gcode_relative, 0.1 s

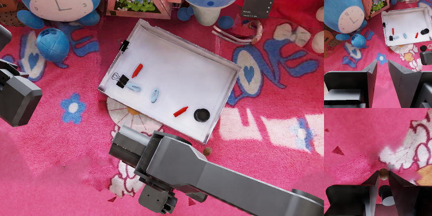R 141 -37 15, 0 1 -100, 39 92 1, 14. L 270 221 243, 37 -22 -90, -53 -85 -1, 21. Camera 111 -28 698, 24 2 -97, 6 -100 0

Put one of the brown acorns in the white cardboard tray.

T1 G91 G1 X0.2 Y0.6 Z9.2 A0.0 B0.0 C0.0 S9.7
T2 G91 G1 X0.0 Y0.0 Z0.0 A0.0 B0.0 C0.0 S21.6
